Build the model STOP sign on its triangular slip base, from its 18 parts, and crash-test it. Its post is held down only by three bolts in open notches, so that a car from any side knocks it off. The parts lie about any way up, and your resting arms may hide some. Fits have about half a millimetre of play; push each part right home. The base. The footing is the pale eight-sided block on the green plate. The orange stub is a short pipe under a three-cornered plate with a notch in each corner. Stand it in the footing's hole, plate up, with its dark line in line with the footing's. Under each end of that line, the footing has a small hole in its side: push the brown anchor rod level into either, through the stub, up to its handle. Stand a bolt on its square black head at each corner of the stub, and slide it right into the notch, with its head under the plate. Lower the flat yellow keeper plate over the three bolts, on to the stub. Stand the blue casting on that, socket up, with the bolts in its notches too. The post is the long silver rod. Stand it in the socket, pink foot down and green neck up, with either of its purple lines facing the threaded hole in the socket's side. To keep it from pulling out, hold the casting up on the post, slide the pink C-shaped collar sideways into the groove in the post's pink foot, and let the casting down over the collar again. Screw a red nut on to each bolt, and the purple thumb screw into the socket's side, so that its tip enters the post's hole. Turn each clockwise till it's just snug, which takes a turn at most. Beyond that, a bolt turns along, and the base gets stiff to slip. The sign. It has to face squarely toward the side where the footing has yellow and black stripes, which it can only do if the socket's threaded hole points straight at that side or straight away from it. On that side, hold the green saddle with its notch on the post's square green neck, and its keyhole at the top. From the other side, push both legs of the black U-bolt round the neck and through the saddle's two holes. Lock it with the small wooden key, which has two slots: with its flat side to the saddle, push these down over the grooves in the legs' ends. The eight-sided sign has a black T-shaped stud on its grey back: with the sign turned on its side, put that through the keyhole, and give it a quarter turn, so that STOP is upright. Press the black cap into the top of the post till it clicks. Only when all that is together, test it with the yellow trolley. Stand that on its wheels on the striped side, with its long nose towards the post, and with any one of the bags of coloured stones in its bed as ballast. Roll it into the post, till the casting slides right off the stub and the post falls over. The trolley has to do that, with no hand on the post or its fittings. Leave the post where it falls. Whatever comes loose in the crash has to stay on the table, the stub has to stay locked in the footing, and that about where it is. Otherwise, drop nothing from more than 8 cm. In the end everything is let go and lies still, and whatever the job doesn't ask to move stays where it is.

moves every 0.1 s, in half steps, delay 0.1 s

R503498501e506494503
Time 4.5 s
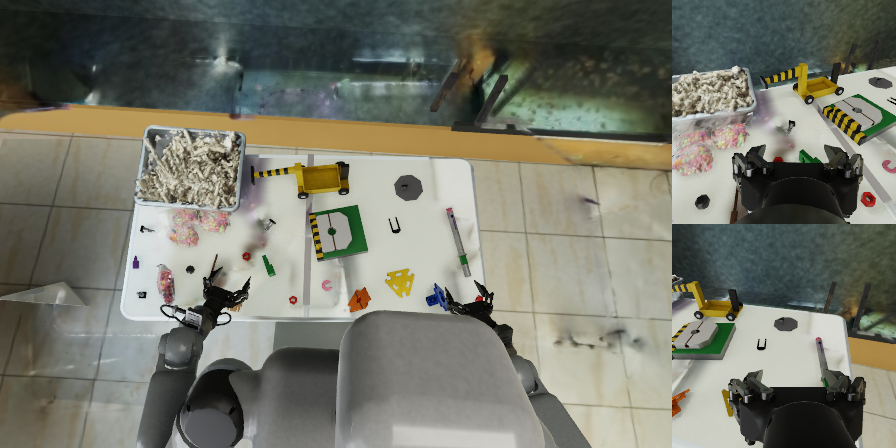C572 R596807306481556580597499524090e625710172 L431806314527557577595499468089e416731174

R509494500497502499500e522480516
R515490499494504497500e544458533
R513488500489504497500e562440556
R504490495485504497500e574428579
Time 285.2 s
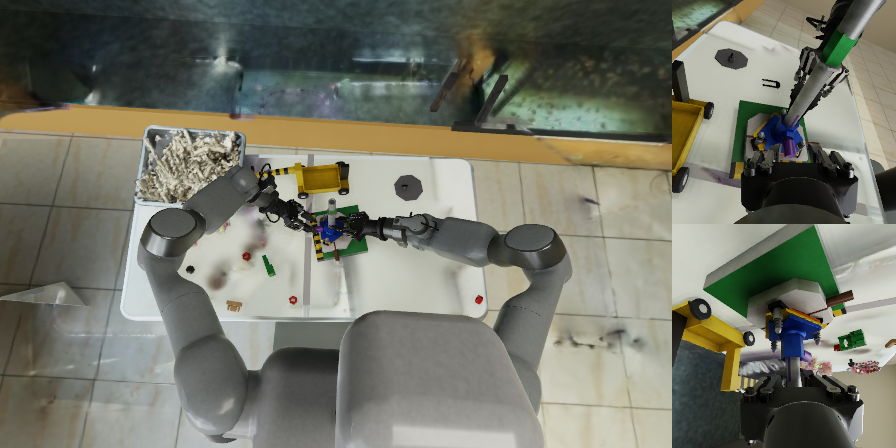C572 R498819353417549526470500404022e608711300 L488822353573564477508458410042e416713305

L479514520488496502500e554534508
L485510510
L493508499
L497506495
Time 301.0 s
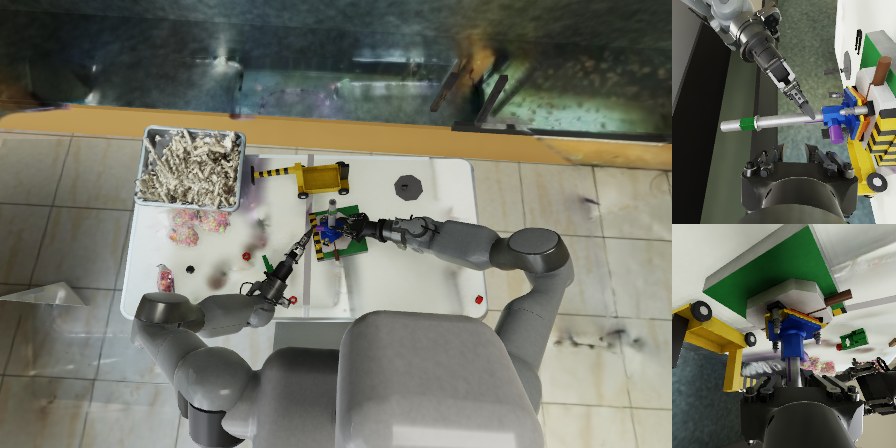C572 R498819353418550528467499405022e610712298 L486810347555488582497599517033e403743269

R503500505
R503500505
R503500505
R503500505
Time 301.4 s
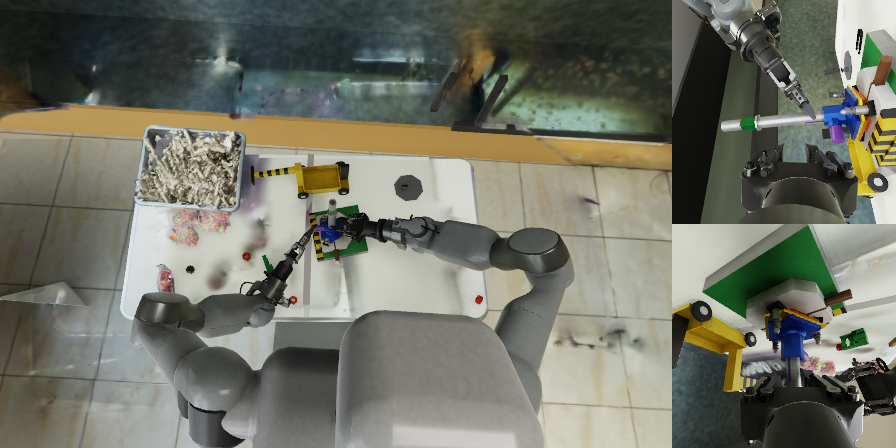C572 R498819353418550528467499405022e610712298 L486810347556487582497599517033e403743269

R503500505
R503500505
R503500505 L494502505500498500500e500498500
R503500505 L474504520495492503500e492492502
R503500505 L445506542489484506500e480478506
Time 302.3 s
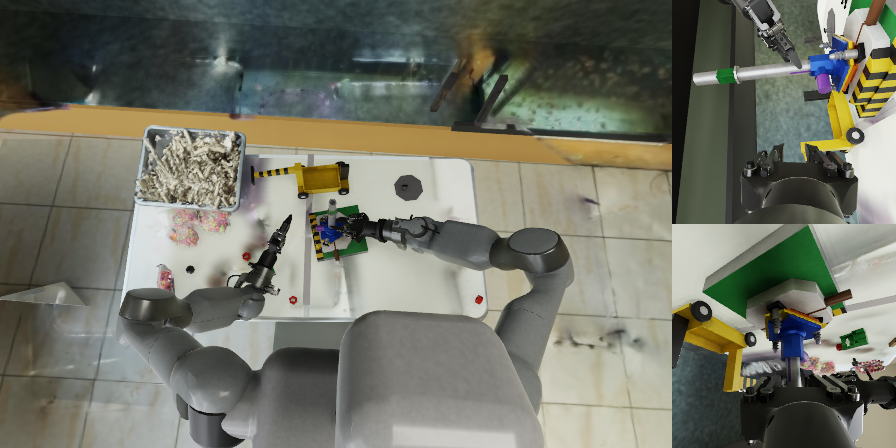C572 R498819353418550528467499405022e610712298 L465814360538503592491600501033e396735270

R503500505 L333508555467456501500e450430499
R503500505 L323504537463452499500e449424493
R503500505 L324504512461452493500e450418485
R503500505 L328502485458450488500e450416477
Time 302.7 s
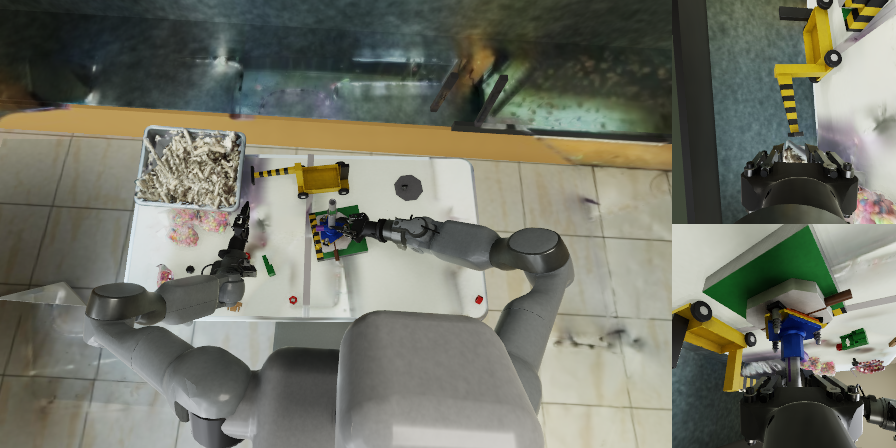C572 R498819353418550528467499405022e610712298 L428817370506529596496596472033e386721269

R503500505 L343504457457448482500e453416466
R503500505 L369502435458448475500e457420457
R503500505 L400502412458450467500e463424449
R503500505 L433498397460452462500e466426443
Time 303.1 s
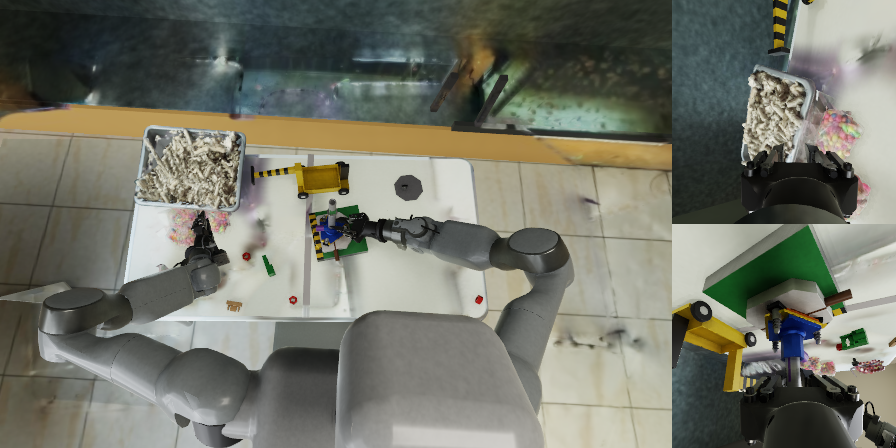C572 R498819353418550528467499405022e610712298 L396819359479559578526580446033e377704262

R503500505 L469496388462456457500e472434438
R503500505 L505492387465458453500e477444433
R503500505 L534484392469462453500e483452432
R503500505 L560476406475468452500e488460434
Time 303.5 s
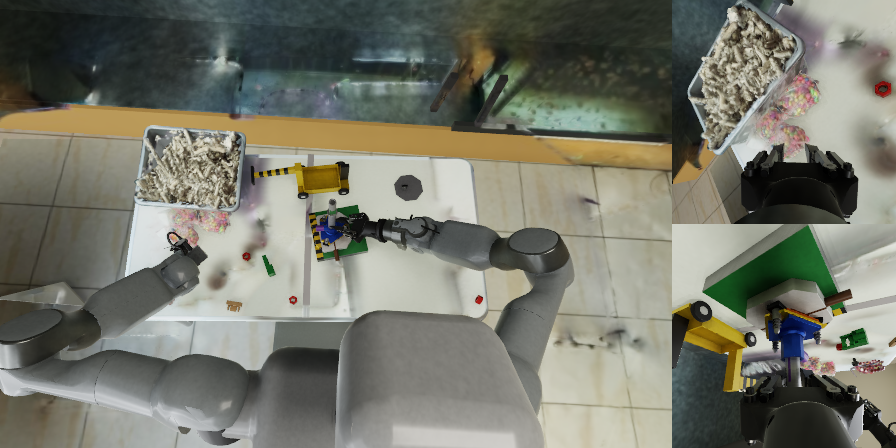C572 R498819353418550528467499405022e610712298 L391819335481585549566548443033e371692249

R503500505 L575470419480472452500e492468437
R503500505 L579466430482476456500e495474442
R503500505 L577466444486480460500e499482451
R503500505 L566468462490484467500e500488457
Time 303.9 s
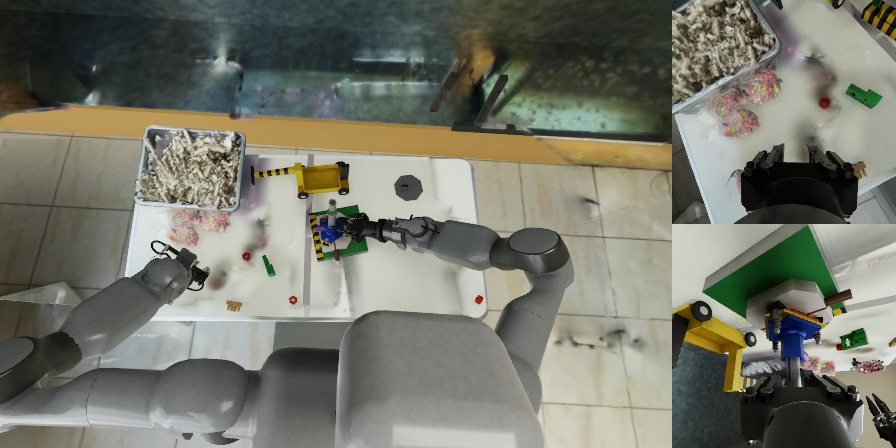C572 R498819353418550528467499405022e610712298 L405814318503594533587514453033e370685237

R503500505 L552474473494490476500e500494469
R503500505 L532482488497494486500e500496482
R503500505 L512494494499498494500e501498493
R503500505
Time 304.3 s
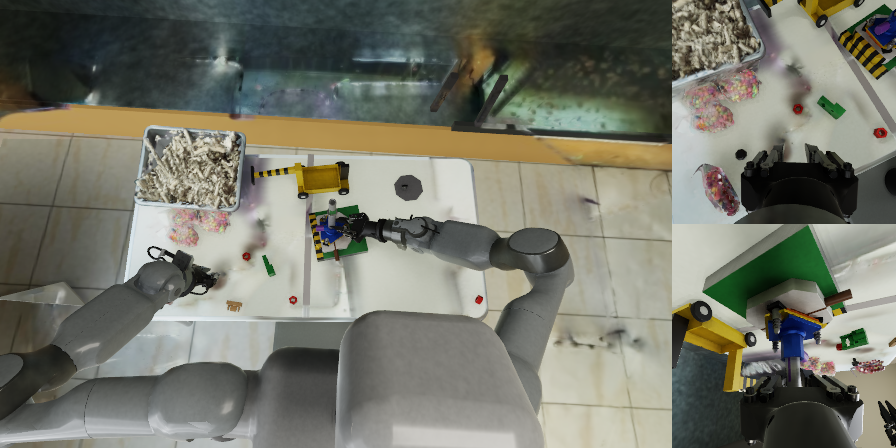C572 R498819353418550528467499405022e610712298 L414809313515594530591498459033e370684231

R503500505
R503500505
R503500505
R503500505
R503500505
R503500505
R503500505
R503500505 L524506519500510500500
R503500505 L546514537501520497500
R503500505 L557516545503526496500
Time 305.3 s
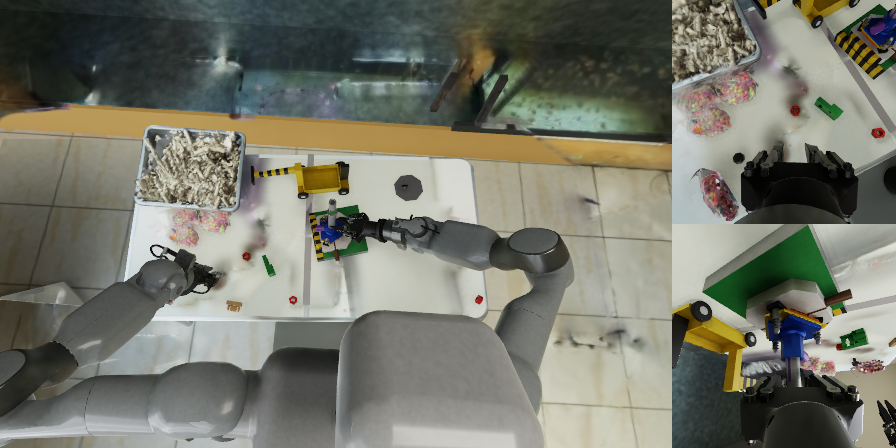C572 R498819353418550528467499405022e610712298 L417810315517594529589498455033e370685234

R503500505 L548518545504524498495
R503500505 L553518547503524496495
R503500505 L552518545501524497500
R503500505 L551518546502524499495
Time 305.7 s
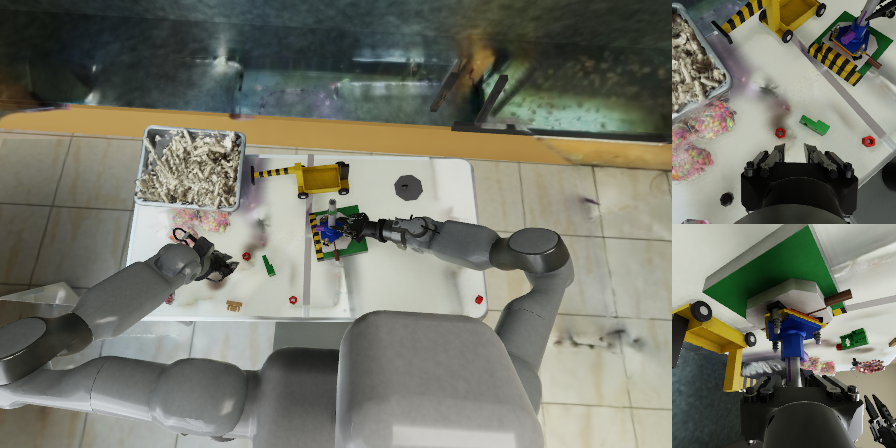C572 R498819353418550528467499405022e610712298 L429814324525593527579496439029e371689248

R503500505 L553516549504526498500
R503500505 L552516548503524496500
R503500505 L547518548503524496500
R503500505 L550518549503524496500
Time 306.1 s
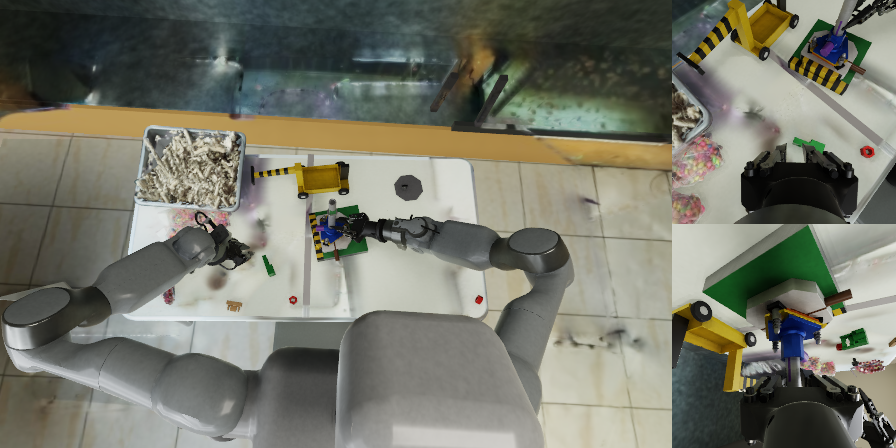C572 R498819353418550528467499405022e610712298 L440817333532592523567496426025e375693261

R503500505 L549518547504524498500
R503500505 L548518545504524498494
R503500505 L549520547501524497494e539506575
R503500505 L547518548502524499495e543506575
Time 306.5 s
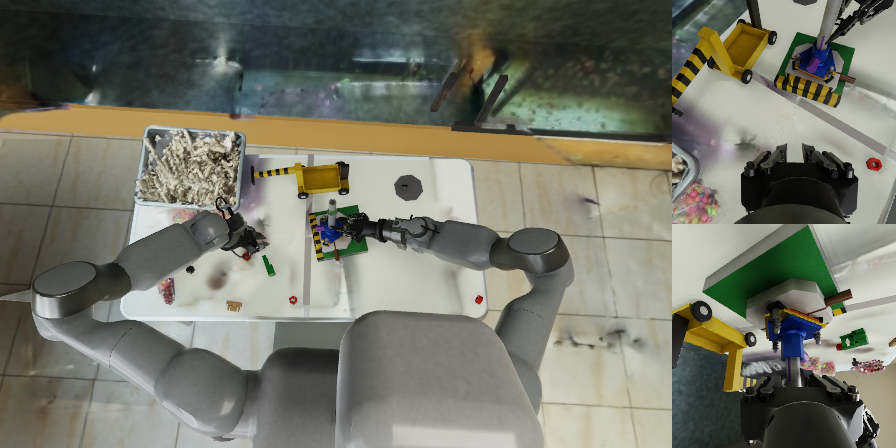C572 R498819353418550528467499405022e610712298 L451821341538591518552495415022e381697274

R503500505 L545518549504524498495
R503500505 L548520545504524498500
R503500505 L546522546502522499500
R503500505 L548520545502524499500
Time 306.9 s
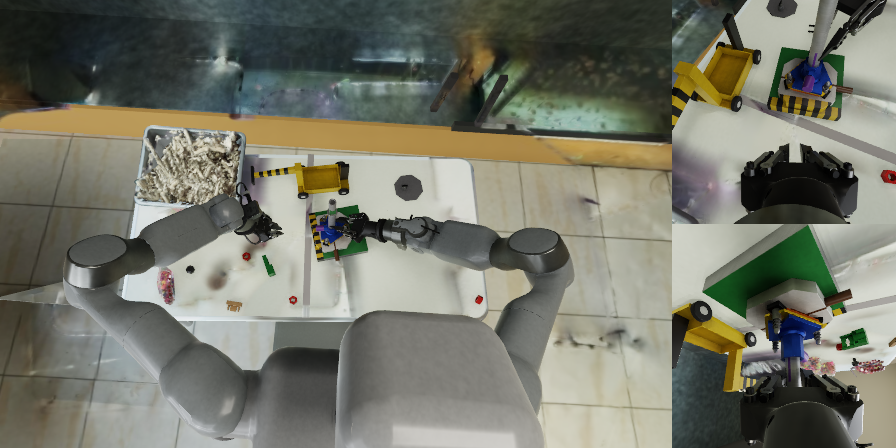C572 R498819353418550528467499405022e610712298 L462824350543589513536496407017e390699288

R503500505 L547520548502524499500
R503500505 L546520546502524499500
R503500505 L546522546504524498494
R503500505 L544522547504524498494
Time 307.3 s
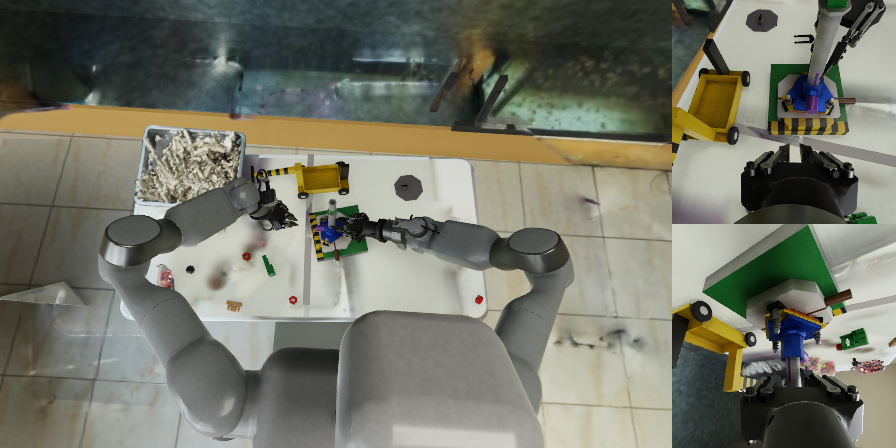C572 R498819353418550528467499405022e610712298 L474827359547588506518497402016e402703299

R503500505 L544522545502522499495
R503500505 L523514531502512499500
R503500505 L517514525502508499500
R503500505 L520518521500510500500
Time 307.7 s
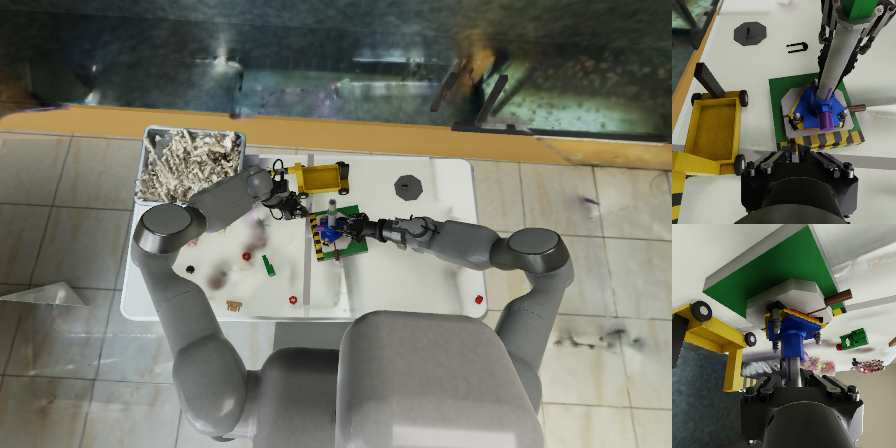C572 R498819353418550528467499405022e610712298 L481831366549587500505498400011e413708306

R503500505 L532516522502512499500
R503500505 L522514520502508499500
R503500505 L508510516500504500500
R503500505 L509512509
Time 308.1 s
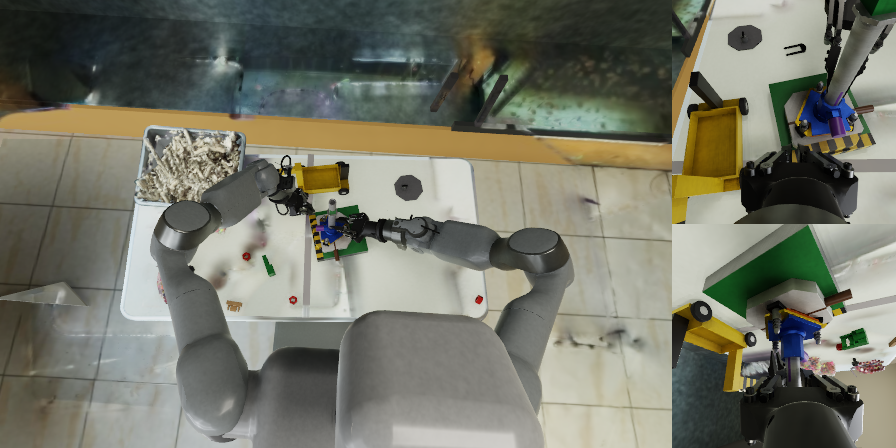C572 R498819353418550528467499405022e610712298 L486833369550587497498498400011e421711309

R503500505 L507512505
R503500505 L509514500
R503500505 L510512502
R503500505 L511512503502502499500
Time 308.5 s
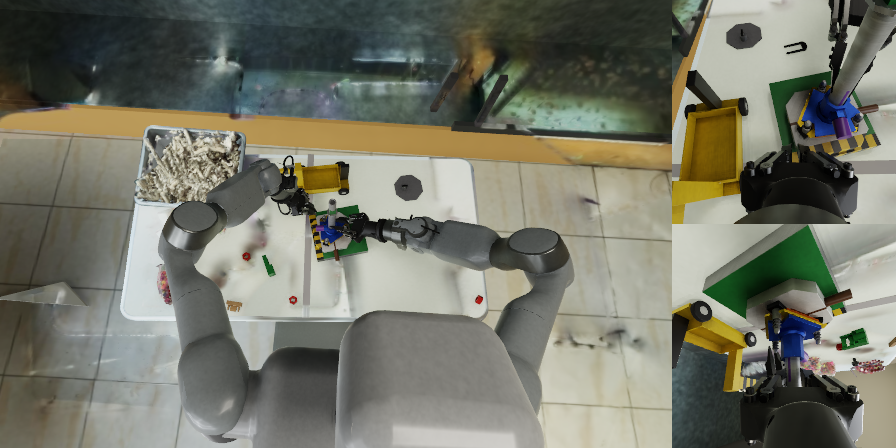C572 R498819353418550528467499405022e610712298 L487836370549587497497498400011e424713310

R503500505 L511510503
R503500505 L508510503
R503500505 L505504502
R503500505
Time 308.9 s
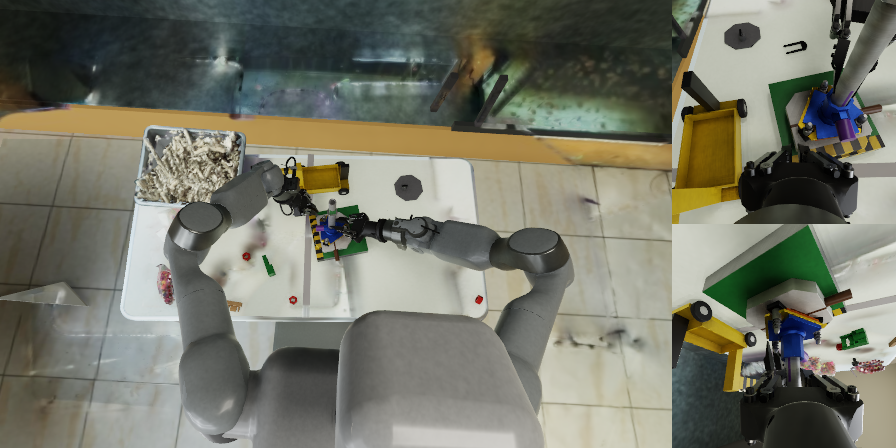C572 R498819353418550528467499405022e610712298 L489838370550587497497498400011e426715310

R503500505
R503500505
R503500505
R503500505
R503500505
R503500505
R503500505 L504500498
R503500505 L504500495
R503500505 L505500493
R503500505 L503500494
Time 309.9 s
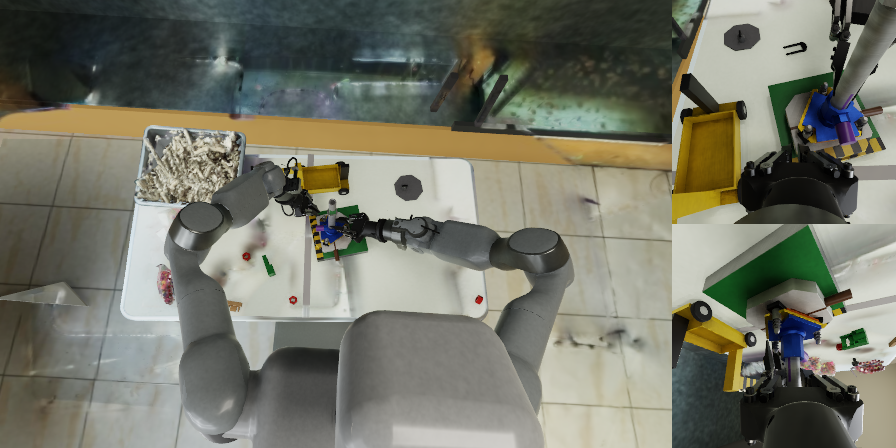C572 R498819353418550528467499405022e610712298 L490838370550587497497499400011e426715310

R503500505 L501500493
R503500505 L501500493
R503500505 L499500494
R503500505 L499502494
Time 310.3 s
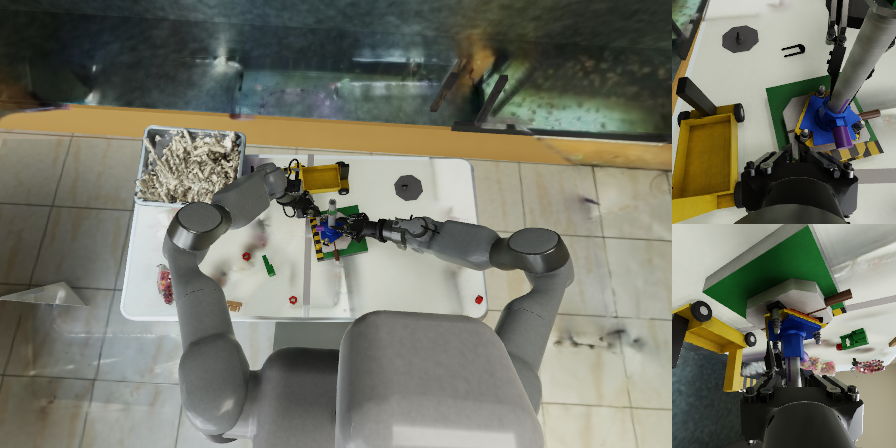C572 R498819353418549528467499405022e610712298 L491838368550587497497499400011e425715310

R503500505 L499502494
R503500505 L501502493
R503500505 L501502493
R503500505 L500502491
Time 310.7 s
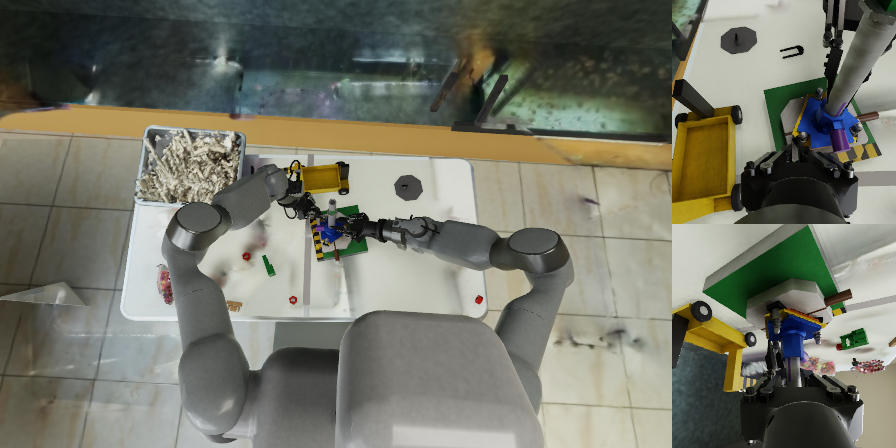C572 R498819353418549528467499405022e610712298 L492838367550587497497499400011e425714310

R503500505 L500502491
R503500505 L502502490
R503500505 L500502491
R503500505 L500502491
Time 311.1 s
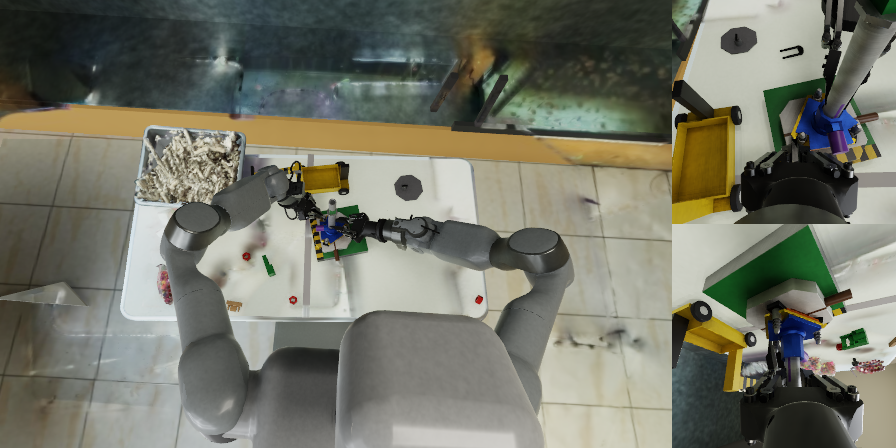C572 R498819353418550528467499405022e610712298 L493838367550587498497499400010e424714310

R503500505 L500502491
R503500505 L500504491
R503500505 L500504491
R503500505 L500504491
R503500505 L500504491
R503500505 L499504494
R503500505 L499504494
R503500505 L499504494
R503500505500500500524 L484482499
R503500505500500500524 L469460505
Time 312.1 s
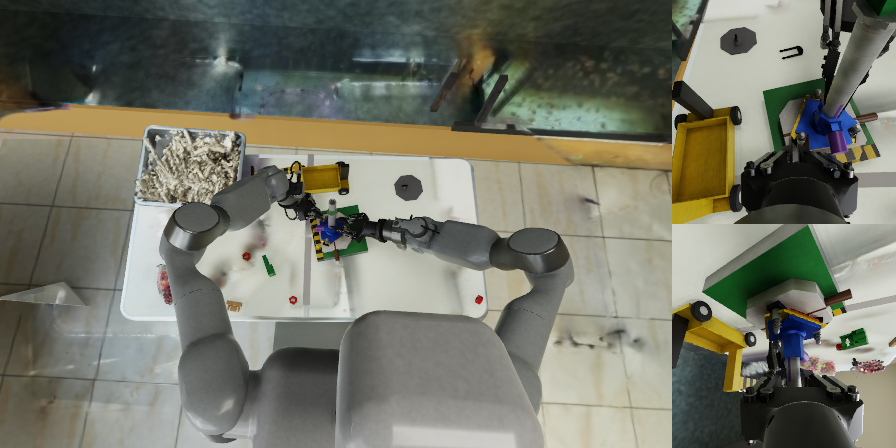C572 R498819352418550528468499405023e610712298 L492837366550587497497499400009e423713309

R529484499500502500521 L455426512
R550460492501502502507 L448406518503496501500
R557464489489512510500 L467404506503480501500
R546474490480520517500 L488412490503466501500
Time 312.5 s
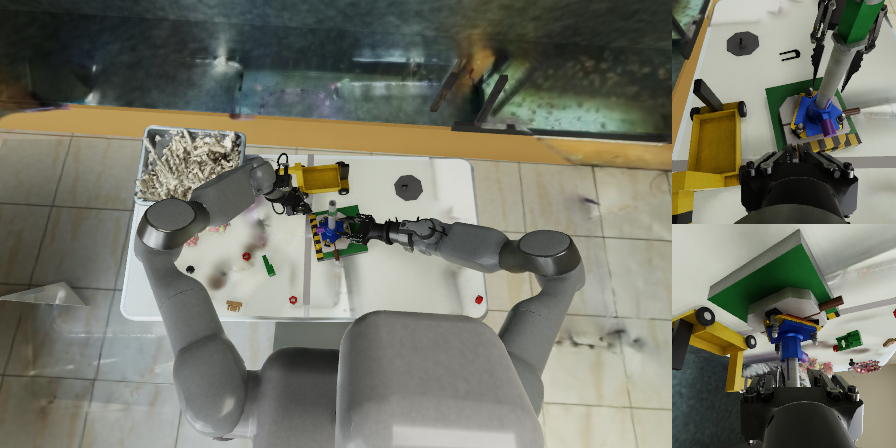C572 R504817350418550528466497406044e615710295 L483824367549587498500498400009e413704307

R535488484470528525500 L516428465501454497500
R530494484464532530500 L527438457503444496500
R530500480460534532500 L535470432501442497500
R531500482459534530500 L539496419501444497500
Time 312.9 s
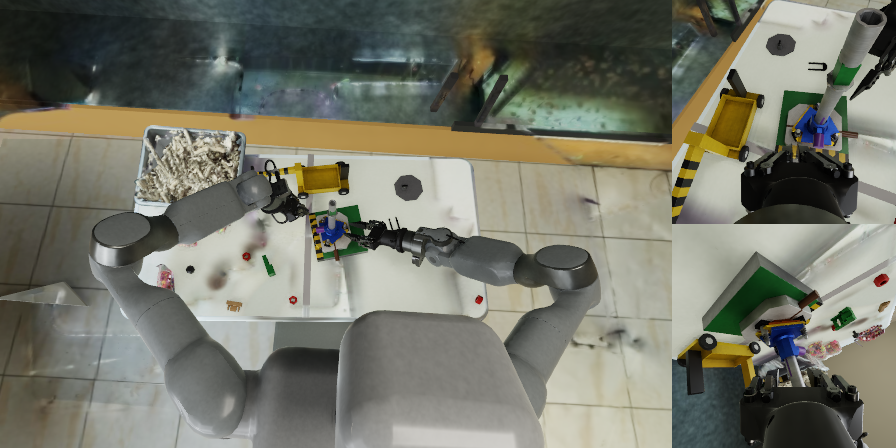C572 R511815347416543534451468419044e622712288 L483812361545587517538499407009e398699297

R531500482459534530500 L538524408499444498500
R530498484461534529500 L535534415502442499500e495548478
R531500482460536527500 L529554426500442500500e518558495
R529498483460538527500 L524574438500442500500
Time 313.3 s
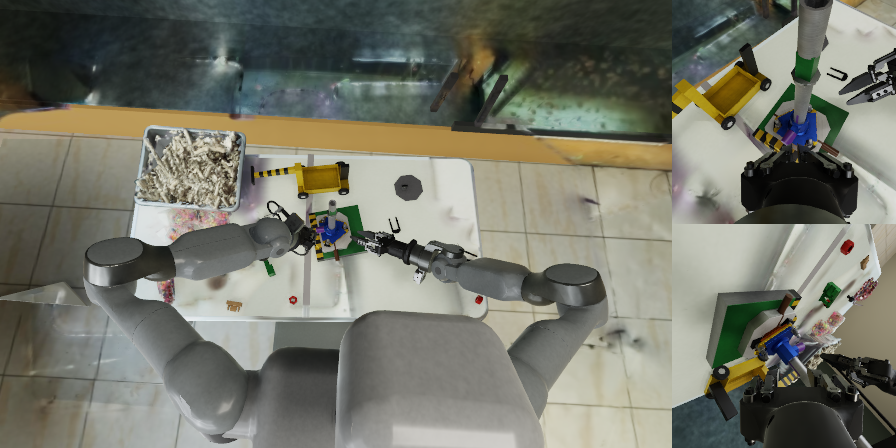C572 R517815343418537543444436447044e628717279 L489818345534587536574499432009e394709289

R528498481459536526500 L517580460500450500500
R528498481459536526500 L514578475499460498500
R528496485461538525500 L502558508501476502500
R530498484460538523500e521494471 L498544519501490502500
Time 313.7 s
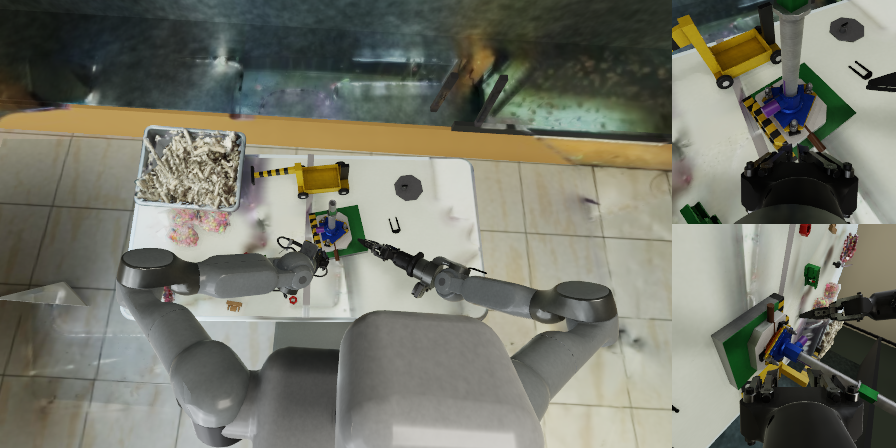C572 R523816340424537553448416485044e632719271 L493833336522587544591497459009e401723289

R529498483460538523500e520490474 L495522530
R529498483459536521500 L495514521
R527498482459538521500 L495504516
R529494487461540520500 L495498512
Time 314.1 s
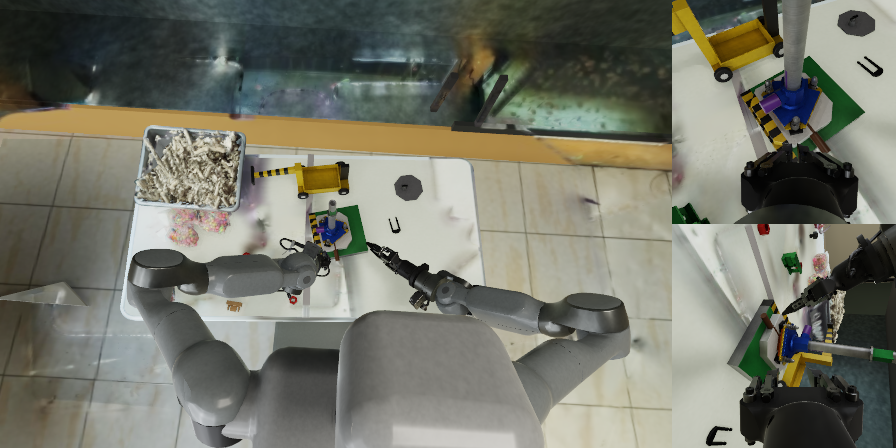C572 R529817336433544560464410525044e636717265 L493838338521587544592498461009e404726289

R528496485460540518500 L495498512
R529496487459540517500 L495498512
R528494488461540516500 L495496512
R528494488461540516500 L496496509
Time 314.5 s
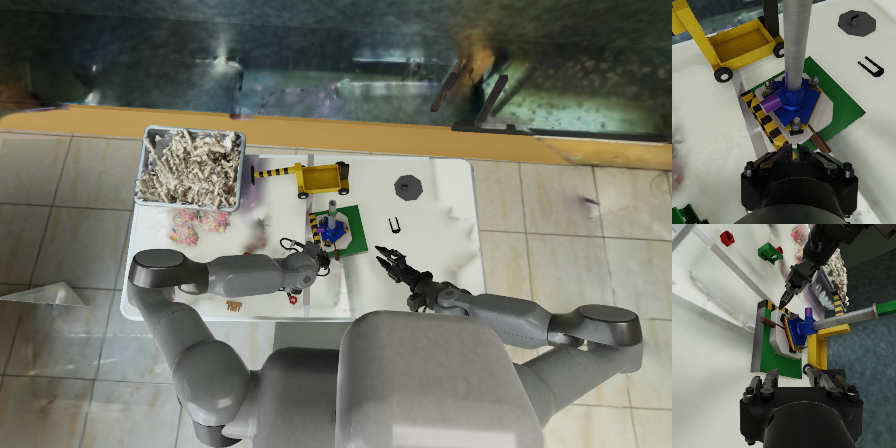C572 R535818333445556562487421559044e640716259 L493838338521587545592498461009e404726289

R528494488461540516500 L497498506
R528494490461540516500 L498498505
R528494490460542514500 L497500504
R529494492461542511500
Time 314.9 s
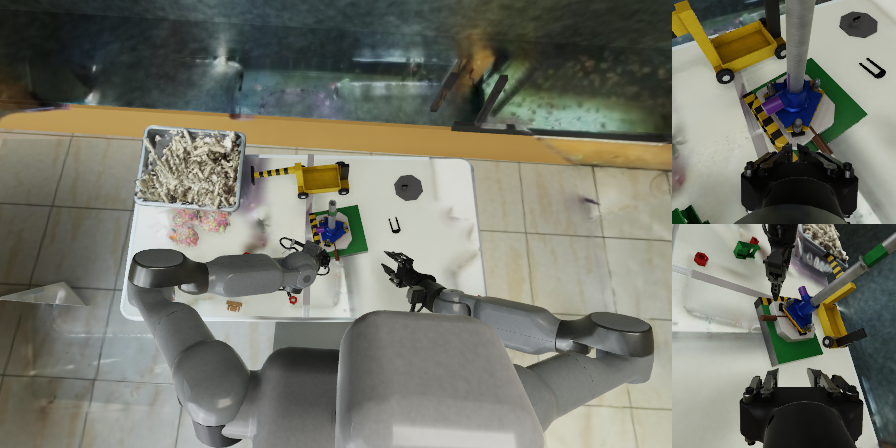C572 R541820329456569557516443581044e642714255 L493838339520587545592498462009e404726289

R525492492461542511500
R527494491461542511500
R525494492463540510500e503486510
R528496492462540509500e501484515
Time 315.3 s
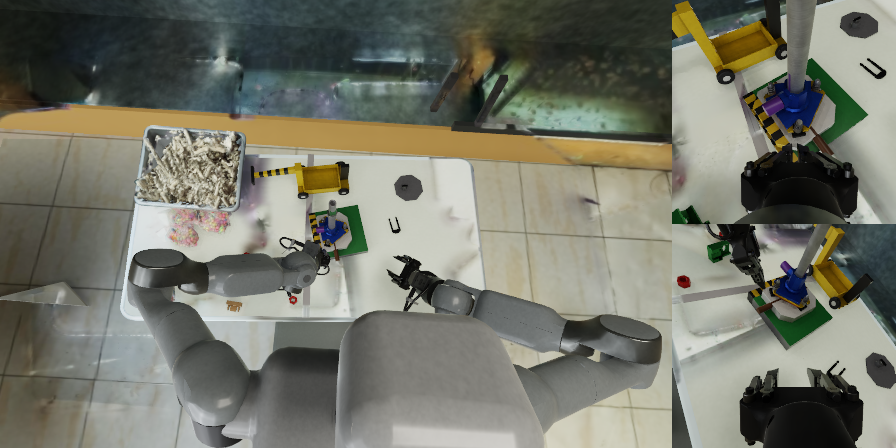C572 R547822324465582545546473585044e643712253 L493838339520587545592498462009e404726289

R525492501467536506500
R521490505472534508500
R515492508480524506500
R514496511489514501500e499486516
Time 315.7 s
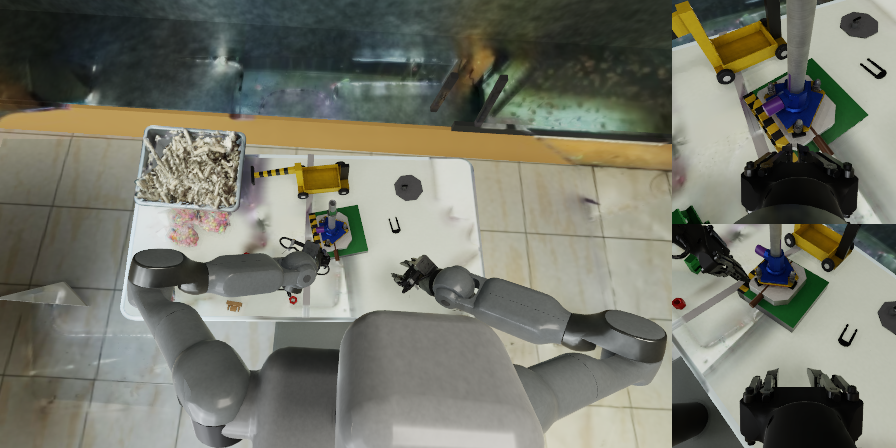C572 R552822320470590531567497575044e643710255 L493838339520587545592498462009e404726289

R510496511497506499500e499486516
R506494512
R503496510
R503496510
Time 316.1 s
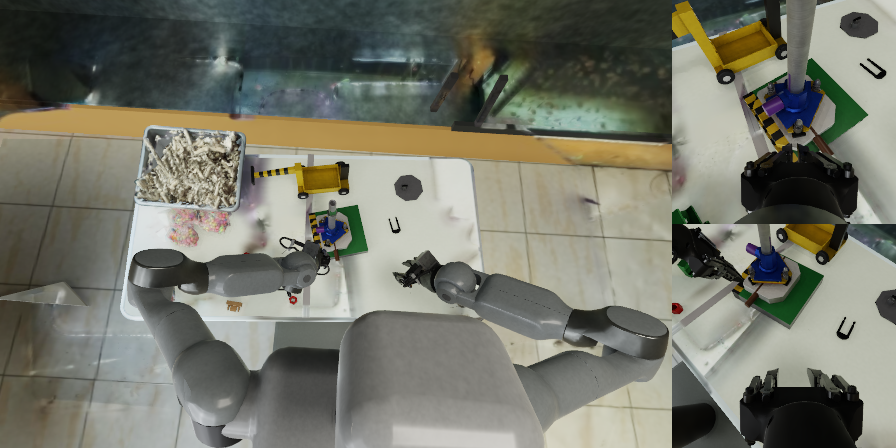C572 R553822320470591529570500572044e643709256 L493838339520587545592498462009e404726289

R505496509
R504496507
R503498505
R503498505
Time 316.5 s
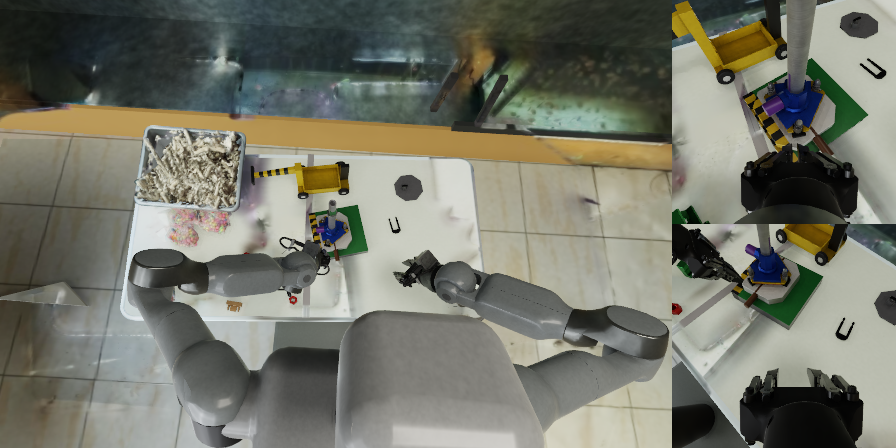C572 R553822321471591530570499572044e643709257 L493838339520587545592498462009e404726289

hold
hold
hold
hold
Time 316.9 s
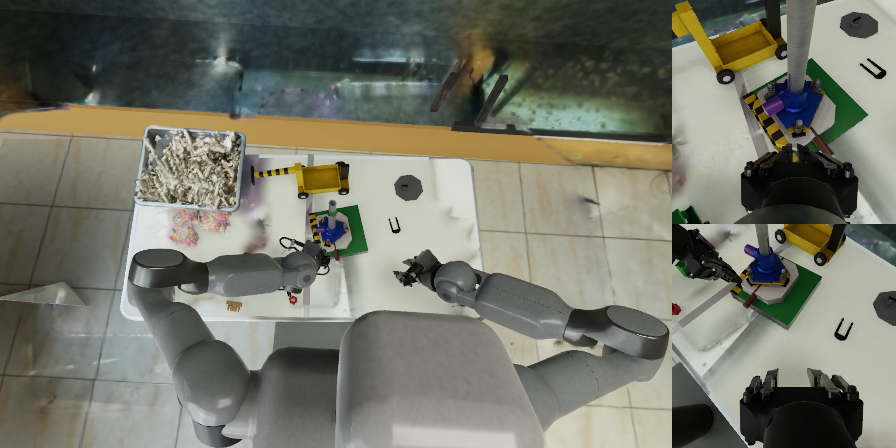C572 R553822321471591530570499572044e643709257 L493838339520587545592498462009e404726290

L501500502
L503500505
L504498507
L506498508
L506498508
L506498508
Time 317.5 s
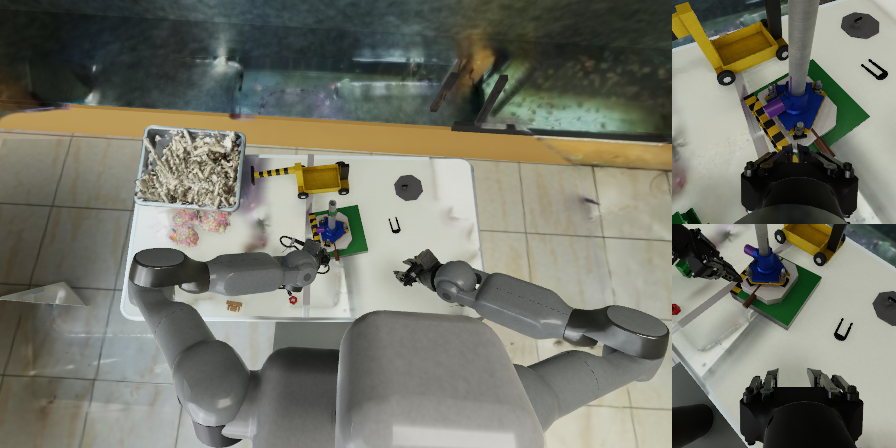C572 R553822322471591530570499572044e643709257 L493838340520587545592498462009e404726290

L506498508
L506498508
L506498508
L506498508
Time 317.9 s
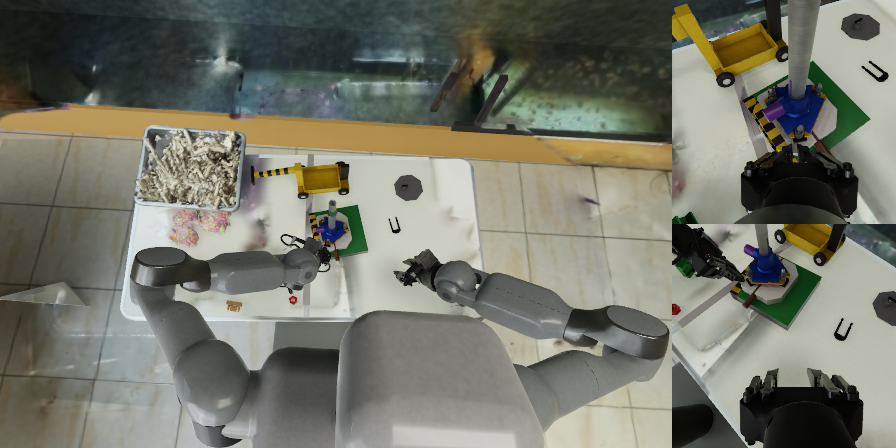C572 R553822322471591530570499572044e643709257 L493838342520587545592498462009e405727290

L506498508
L506498508
L506498508
L507498510
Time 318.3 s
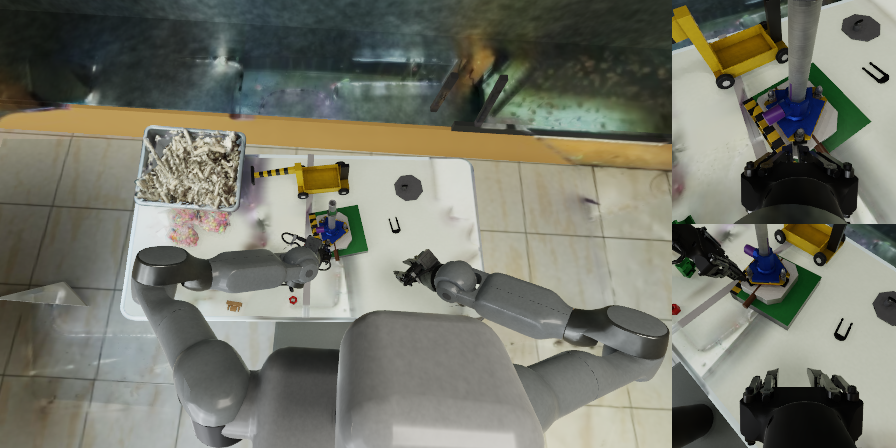C572 R553822322471591530570499572044e643709257 L494838343520587545592498462009e406727291

L505498506
L505498504
L504498503
L504498503
L504498503
L504498503
L504498503
L504498503
L496478488
L490460472
